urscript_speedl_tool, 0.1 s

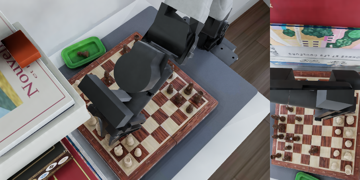R -55 517 153, -60 59 -54, -67 -1 74, 22. Camera 573, 0 89 45, 100 1 0

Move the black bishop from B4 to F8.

speedl(in_tool([0.014, 0.036, -0.144, 0.00, -0.40, 0.00]), a=5)
rq_move(165)
